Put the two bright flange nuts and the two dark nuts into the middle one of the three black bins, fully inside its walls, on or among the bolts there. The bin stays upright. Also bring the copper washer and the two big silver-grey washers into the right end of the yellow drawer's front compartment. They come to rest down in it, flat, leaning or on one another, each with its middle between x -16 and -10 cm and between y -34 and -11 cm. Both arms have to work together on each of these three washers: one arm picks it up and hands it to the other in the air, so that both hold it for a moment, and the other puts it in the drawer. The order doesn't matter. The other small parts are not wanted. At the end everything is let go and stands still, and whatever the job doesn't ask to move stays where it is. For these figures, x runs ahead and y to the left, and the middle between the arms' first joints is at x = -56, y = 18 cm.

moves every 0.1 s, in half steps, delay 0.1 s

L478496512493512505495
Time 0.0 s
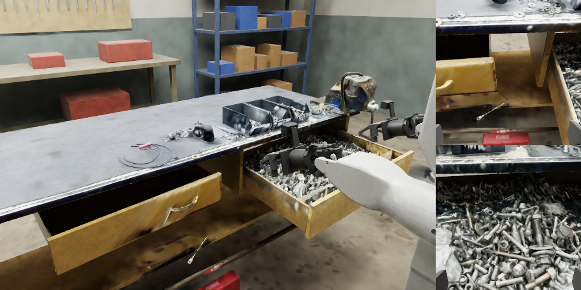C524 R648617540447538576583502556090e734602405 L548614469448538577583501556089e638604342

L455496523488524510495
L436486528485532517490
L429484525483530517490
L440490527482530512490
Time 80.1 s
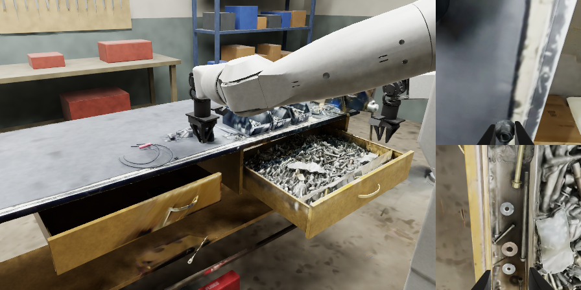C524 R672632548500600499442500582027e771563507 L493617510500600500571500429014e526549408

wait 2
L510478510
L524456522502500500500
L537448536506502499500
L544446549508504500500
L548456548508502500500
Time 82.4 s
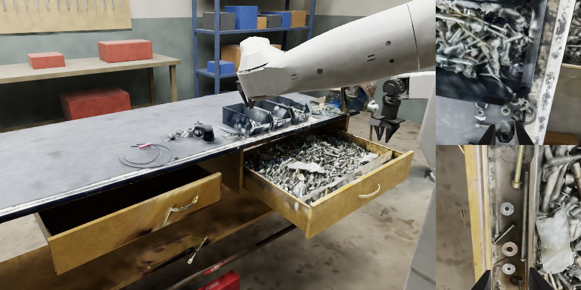C524 R672632548500600499442500582027e771563507 L539596550500598518566513426014e537547433

L557496552506502501500
L559498554508504500500
L561500554508504499500e545520543
L559506552506502499500e549522542
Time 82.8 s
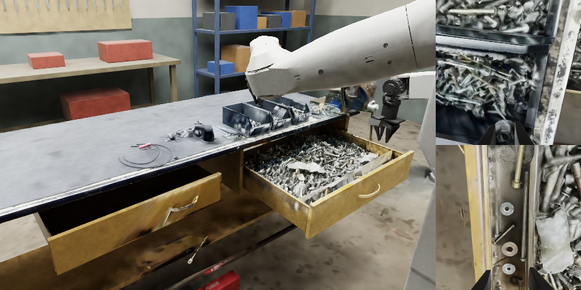C524 R672632548500600499442500582027e771563507 L549595560500597523566518427014e543549440

L560518550504504499500
L562528547504504499500
L558528550506504499500
L554534547506504499500
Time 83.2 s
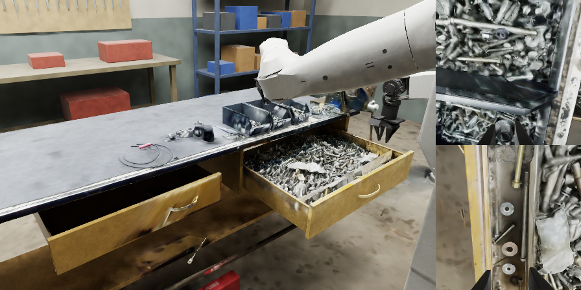C524 R672632548500600499442500582027e771563507 L558599569500597526565520426014e552552447

L549540544506504499500
L533528526
L526530518
L516532519
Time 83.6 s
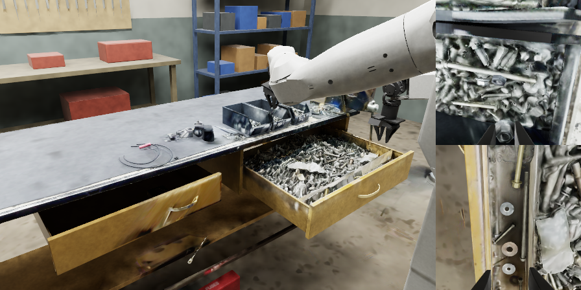C524 R672632548500600499442500582027e771563507 L566606575501596528563522426014e559556452

L514536520502500500500e537522515
L517522513e528520509
L518526507
L513524506
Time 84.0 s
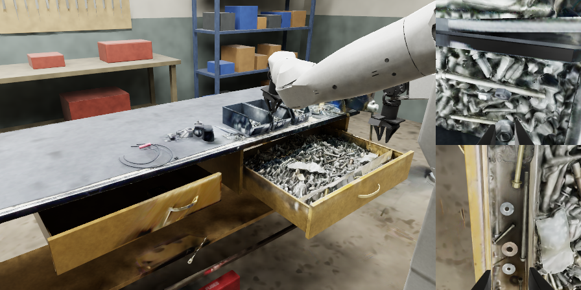C524 R672632548500600499442500582027e771563507 L566611578500596529564522426014e564558454

L509518506
L505516505
L505518505
L507516505
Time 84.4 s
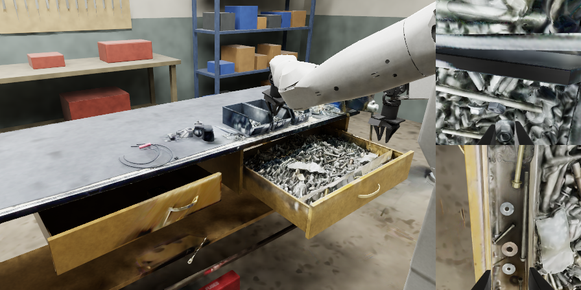C524 R672632548500600499442500582027e771563507 L566614578500596529563523426014e566559455

L509514506
L509512506
L507506505502500498514
L507502503502500498512
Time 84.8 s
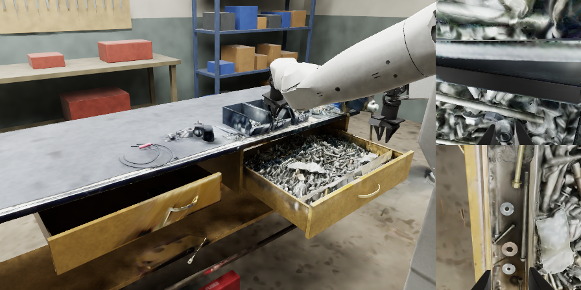C524 R672632548500600499442500582027e771563507 L566617579500596529564523426017e567560455

L504500501502500500509
L504500501
hold
hold
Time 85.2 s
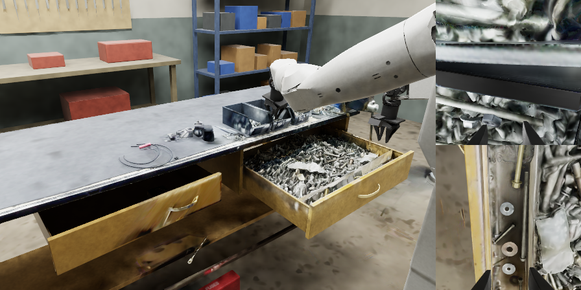C524 R672632548500600499442500582027e771563507 L566618579500596529564523426025e567560455

hold
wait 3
L500472490
L499446482
L486432470498502500500
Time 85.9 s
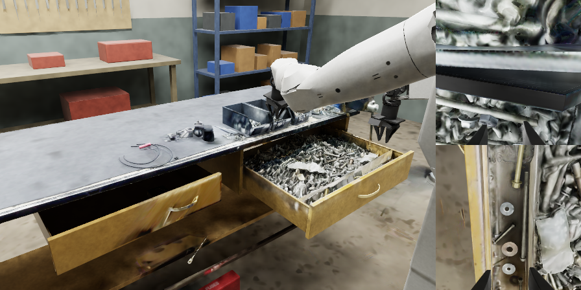C524 R672632548500600499442500582027e771563507 L569614578501596529563522426025e565560453

L467434465498502502500
L454442460498504502500
L449452455496504503500
L444464451494504503500
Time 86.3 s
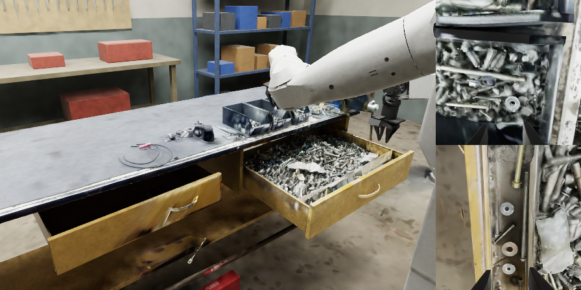C524 R672632548500600499442500582027e771563507 L564602570502596528561521424025e555557448

L442468450494506503500
L440472450496506503500e460496461
L440476450496506503500e464498460
L442486450496504503500
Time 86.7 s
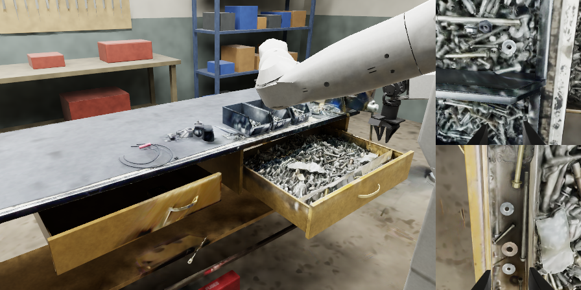C524 R672632548500600499442500582027e771563507 L553596561502597526558520421025e547554440

L445498445492504501500
L441498448494506501500
L439496448494506501500
L439496448494504501500
